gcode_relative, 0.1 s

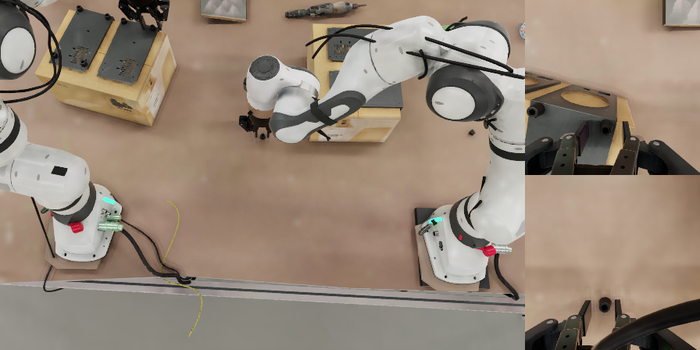R 267 39 27, 0 0 -100, 2 -100 0, 32. L 519 377 190, -1 0 -100, 2 -100 0, 44. Camera -278 22 1205, 33 1 -94, 5 -100 1

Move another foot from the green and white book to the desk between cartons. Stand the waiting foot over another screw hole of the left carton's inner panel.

T1 G91 G1 X1.4 Y-1.6 Z14.7 A0.0 B0.0 C0.0 S32.7
T2 G91 G1 X-3.1 Y-4.2 Z6.6 A0.0 B0.0 C0.0 S43.5
